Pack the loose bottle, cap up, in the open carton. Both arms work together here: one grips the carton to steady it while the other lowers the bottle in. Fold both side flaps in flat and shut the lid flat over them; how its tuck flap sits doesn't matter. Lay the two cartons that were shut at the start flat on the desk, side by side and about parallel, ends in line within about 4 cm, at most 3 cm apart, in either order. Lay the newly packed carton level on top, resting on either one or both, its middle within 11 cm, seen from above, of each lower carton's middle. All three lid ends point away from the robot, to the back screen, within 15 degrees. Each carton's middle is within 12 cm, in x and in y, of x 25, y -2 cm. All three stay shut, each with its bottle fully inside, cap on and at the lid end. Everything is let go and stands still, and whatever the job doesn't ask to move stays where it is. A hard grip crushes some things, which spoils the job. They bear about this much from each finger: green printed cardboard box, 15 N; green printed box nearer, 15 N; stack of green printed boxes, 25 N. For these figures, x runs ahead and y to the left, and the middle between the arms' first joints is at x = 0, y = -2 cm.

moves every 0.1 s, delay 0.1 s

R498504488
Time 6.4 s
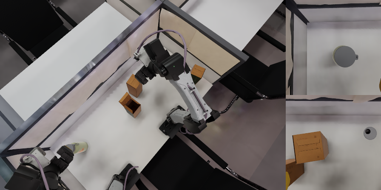C575 R502674331466588534566497575094 L407675231463588531567501574094

R495508476500499501500
R493511464
R493509460502500503500
R494508463502502503500
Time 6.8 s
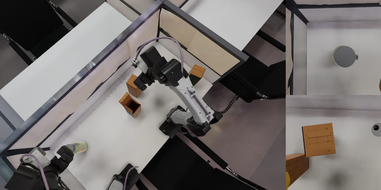C575 R500678322465589531563498577094 L407675231463588531567501574094

R495510466502504503500
R494512466501504503500
R495512467501505503500
R495511468501506503500
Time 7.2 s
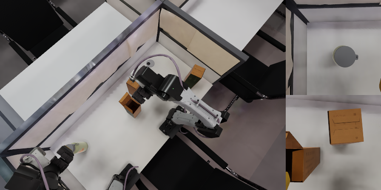C575 R497682309463588530560498580094 L407675231463588531567501574094

R495511468502506504500
R495511470502507504500
R496510475502507505500
R496508481501508505500
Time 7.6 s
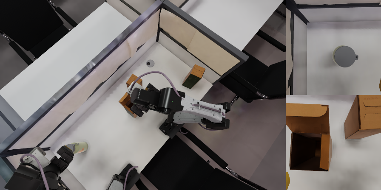C575 R495687295462588529558498581094 L407675231463588531567501574094

R497506485501507504500
R497504488501507504500
R497504491502506504500
R498504494502505503500
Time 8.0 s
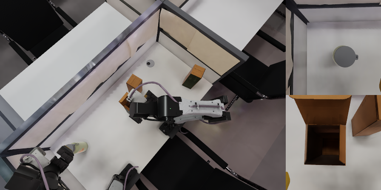C575 R494689289461587531560499580094 L407675231463588531567501574094

R498504496502504502500
R498503496501503502500
R497504495501502502500
R497505494
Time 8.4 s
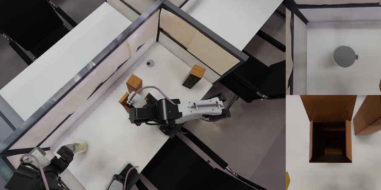C575 R493690287461586532562499579094 L407675231463588531567501574094

R497505494
R497503496
R497502499
R498501501
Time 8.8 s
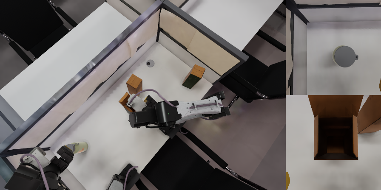C575 R493691285461586532562499579094 L407675231463588531567501574094

R498501501
R498501501
R498501501
hold
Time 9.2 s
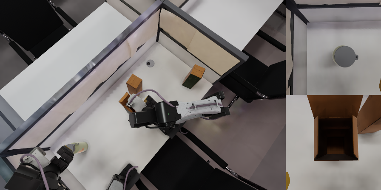C575 R493691285461586532563499578094 L407675231463588531567501574094

hold
hold
hold
hold
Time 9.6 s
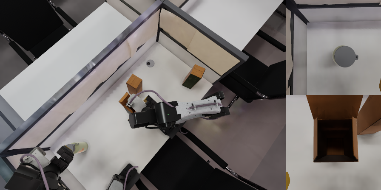C575 R493691285460586533563499578094 L407675231463588531567501574094

R494512504
R488524509
R488535512500498498495
R490538512500497497495
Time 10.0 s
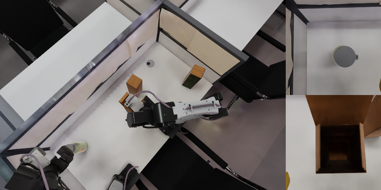C575 R489696286459584534564500577093 L407675231463588531567501574094

R496526507500496497495
R499519504499496497495
R496516504499497499495
R498512503499497499495
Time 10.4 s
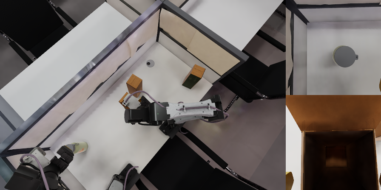C575 R486706289460585535564499577085 L407675231463588531567501574094

R501507501499497498495
R501502500498498499495
R500500500498498500495
R500500500498499500495
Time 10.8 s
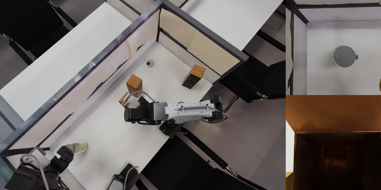C575 R486708290460585534563498578078 L407675231463588531567501574094

R501500500499499500495
R501500499499499500495
R501500500499499500495
R500500500499499500495
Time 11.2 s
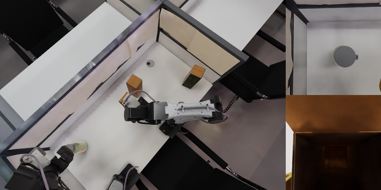C575 R486708290460586533562499578071 L407675231463588531567501574094

R500500500500500500495
hold
hold
hold
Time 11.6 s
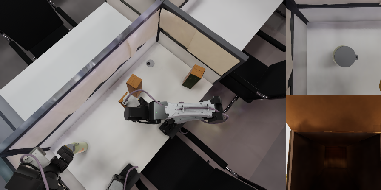C575 R486708290460586532562499579066 L407675231463588531567501574094

hold
R500500500500500500495
R500500500500500500495
R500500500500500500495
R500500500500500500508
hold
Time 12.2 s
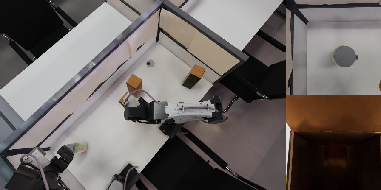C575 R486708290460586532562499579066 L407675231463588531567501574094

R499491500500499500500
R499482500500497500500
R495482499500490501500
R488483498500483502500
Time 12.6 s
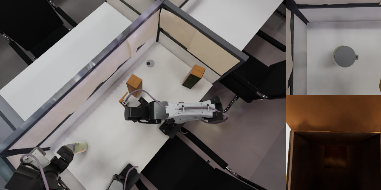C575 R486707290461586532561498579066 L407675231463588531567501574094

R486488496500476502500
R484489494500472502500
R485490492500470502500
R485491491500469501500
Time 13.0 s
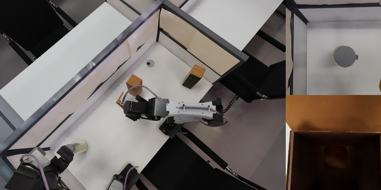C575 R483706291455586524546499589066 L407675231463588531567501574094

R485492490500468501500
R484492490500468501500
R482491490499468502500
R481489490499467503500
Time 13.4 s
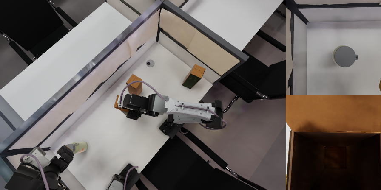C575 R481707290453587512521498598066 L407675231463588531567501574094

R480488490499467504500
R481488490499467505500
R481488489499467505500
R482488490499468505500
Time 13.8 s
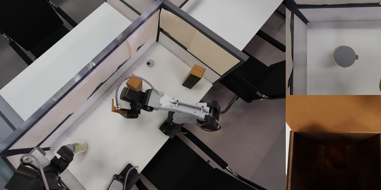C575 R477707289452588497493500600066 L407675231463588531567501574094

R483488489499468504500
R484489490498468504500
R483489490498468504500
R483489491498468505500
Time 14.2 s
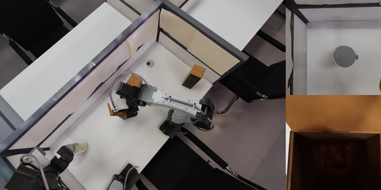C575 R473707288455588483466501594066 L407675231463588531567501574094

R484489491498468505500
R484489492498469506500
R483489492498469506500
R483490492497469506500
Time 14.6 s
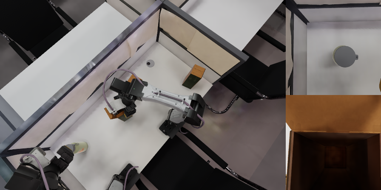C575 R470707287463588470441503581066 L407675231463588531567501574094

R484493493497472506500
R486496494497476506500
R490495495498483506500
R492496496497490505500
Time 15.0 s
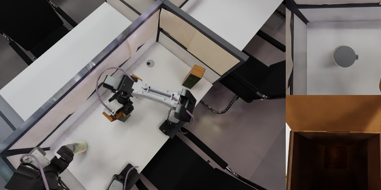C575 R467708286471587461423503563066 L407675231463588531567501574094

R494499496497494504500
R494502496497496503500
R495504497497498502500
R497504496496498501500
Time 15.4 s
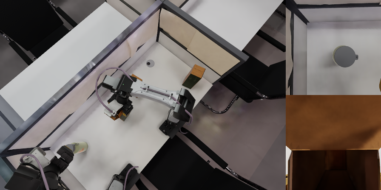C575 R466708286470587460419499559066 L407675231463588531567501574094

R499503495496498500500
R499502495496498500529
R499502495496498500529
R498502496496499500515
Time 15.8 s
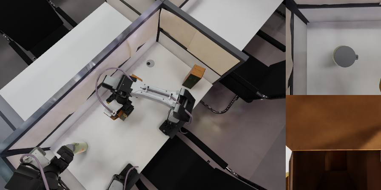C575 R465708286470587460419499559086 L407675231463588531567501574094

R499502496496499499500
R499502498497499499500
hold
hold
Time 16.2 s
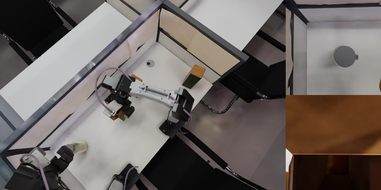C575 R465709285471585457418501557094 L407675231463588531567501574094

hold
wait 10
R502484504
R504470507
R507460508501503503500
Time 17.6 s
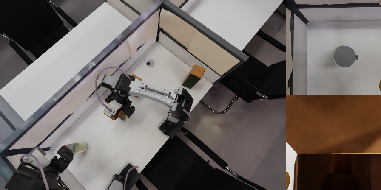C575 R466706285472585456418504558094 L407675231463588531567501574094

R511460507500505505500
R513467504499506504500
R519473498498511508500 L507500506500506500500
R525478492496517510500 L513500513501511501500
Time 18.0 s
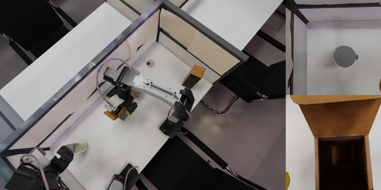C575 R469697289470585457422504562094 L407675231463588531567501574094

R531487486494522509500 L522501521502518501500
R528494483492524507500 L530500527503524501500
R524502482490524506500 L534497530504527502500
R521507482489525505500 L535496530505529503500
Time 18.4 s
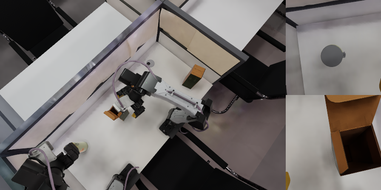C575 R478692286452580464435495576094 L413676236470588536578501562094

R518510481489526505500 L535497531505529502486
R516512481489527505500 L535498531505529501486
R514516481490527504500 L535498531505529501480
R512520483490528504500 L535498530505529501486
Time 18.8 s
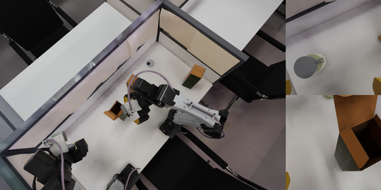C575 R483693281435571473456494589094 L423676246480586546593501538077

R509524486491529504500 L536499530505529500480
R508527490491530504500 L536499531505529500486
R505529495492532504500 L535501531505530499480
R503530499494534506500 L535502531504529498486
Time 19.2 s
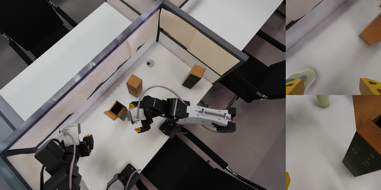C575 R485698272424563482474496597094 L434676254494585553600501510050

R501530503496535508500 L535501531504530498480
R500531509497537509500 L536498532505530498486
R498529514498539511500 L535494533507530499480
R497527516500539514500 L535490533508529499486
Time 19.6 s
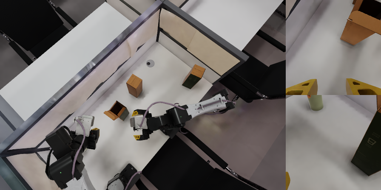C575 R486707265418557496494499600094 L444680263512585552598498481024

R497526518501538516500 L535488532509529499480
R499527519503537516500 L534488531508528498486
R500526520504535518500 L529489524507524498500
R501523519504533520500 L523489518506519498500
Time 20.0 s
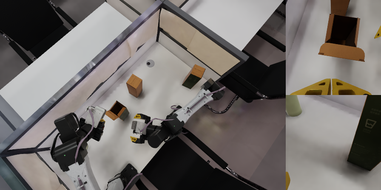C575 R484718264415549521522496597094 L453680273527583549589497455000

R503513519502525517500 L516489511506512498500
R504508517502522518500 L511488507506508499500
R503505514501519518500 L508489505505505499500
R504508511502516517500 L507489504505504499500
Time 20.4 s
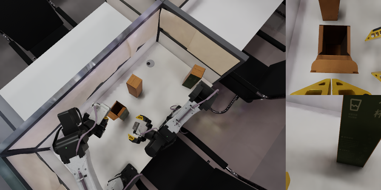C575 R484726267419539543544493589094 L456680275533582547584498446000

R503503509501512515500 L507489504504504499500
R500497508499509515500 L507489504504503499500
R497494508498506513500 L506491504503503499500
R496496509500505510500 L503496502
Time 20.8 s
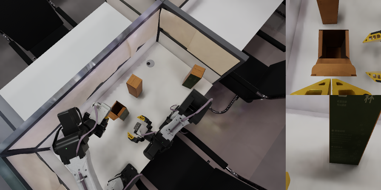C575 R483729268421532552554497584094 L457678276534580549583499444000

R499500513504504505500 L501499501
R501503515507504502500
R502503515507503501500
R503502513507502501500
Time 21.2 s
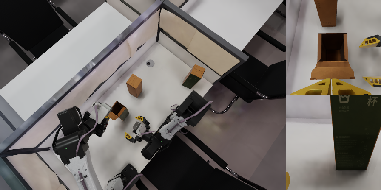C575 R480729269420529553556503583094 L458677276535580549582499443000

R505501511507502501500
R506501510507502500500
R507500509505502501500
R506499509504502502500
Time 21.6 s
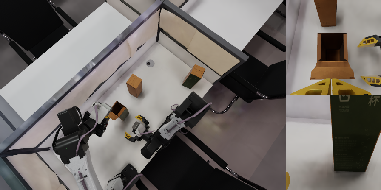C575 R480730269420528553556501583094 L458677276535580549582499443000

R506498509504502502500
R505497507503502502500
R503497504
R502497502
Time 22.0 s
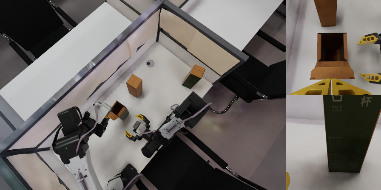C575 R481730271421526556557498582094 L458677276535580549582499443000

R501499502
hold
hold
hold
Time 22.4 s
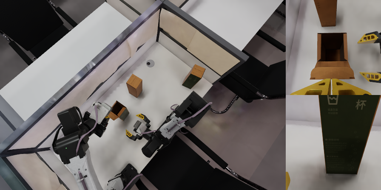C575 R481730272421525556558497582094 L458677276535580549582499443000

hold
R498501508 L500500500500499500508
R496501516499501500500
R491505521502501497500
R484510520505498493500
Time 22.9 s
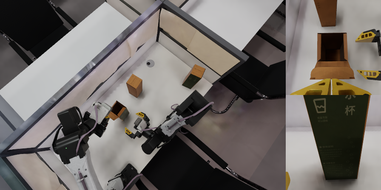C575 R480728276422522558561507579094 L458677276535580549582499443000

R480515517507496490500
R479520514510494487500
R478520510508492487500
R477520509507492488500
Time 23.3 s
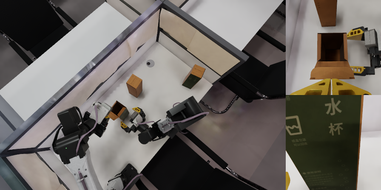C575 R474729284424521561564508576094 L458677276535580549582499443000

R480516504505492491495 L506506508
R482514500504492492495 L512513516500501500500
R486509496502493495495 L512514511
R488505494501494497495 L506515503496500498500
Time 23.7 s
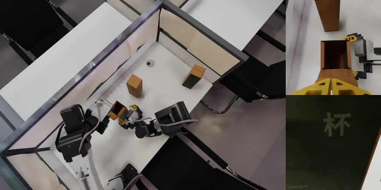C575 R471734288424524561563500578089 L460677280535578552581502442000

R490502493500495498495 L501512500496499499500
R491501494500496499495 L500511499496499499500
R491501494500497499495 L501511499496500499500
R491501495500497499495 L501510499497500499500
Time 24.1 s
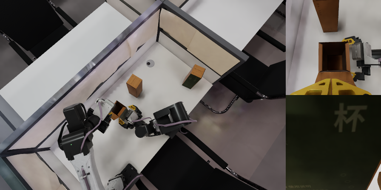C575 R470734287423524559561499579082 L461678280535579551582501442000

R493501496499497499495 L501509500
R496502497500498499495 L500506500
R498501498500499499495 L500503501
R499500499500500500495 L500501501
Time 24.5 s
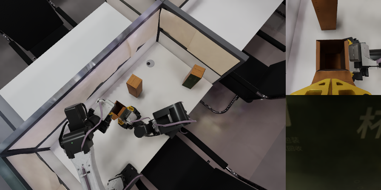C575 R468734286422525557559499581074 L461680280536579549582499443000

R500500499500500500495
R500500500500500500495
R500500500500500500495
hold
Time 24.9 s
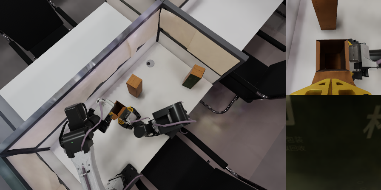C575 R468735286422525557559499581067 L461681280536580549582499442000

hold
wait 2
R500500500500500500495
R500500500500500500495
R500500500500500500495
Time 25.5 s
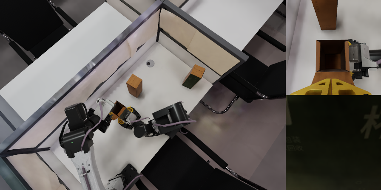C575 R468735286422525557559499581066 L461681280536580549582499442000

R500500500500500500508
hold
R500501500 L507509509
R500502500 L514519519
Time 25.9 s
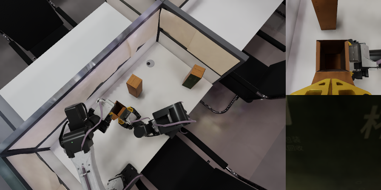C575 R468735286422525557559499581066 L461681281536579550582500442000

R500502500 L513519514
R500502500 L503526501496499499500
R501502500 L494530492497498500500
R501502500 L493532488
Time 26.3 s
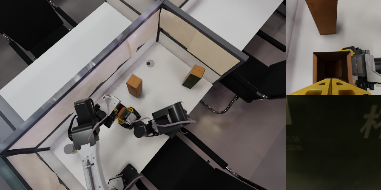C575 R468735286422525557559499581066 L465689286537579548581499441000

R501502500 L493524487
R501502500 L493514490503499501500
R501502500 L495509493503500501500
R501502500 L496502494503500501500
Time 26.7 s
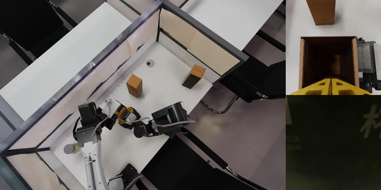C575 R468735286422525557559499581066 L464700284537581546581496442000

R501502500 L497498495
R501502501 L497497495
R501502501 L497496495
R501502500 L501496500501500500514
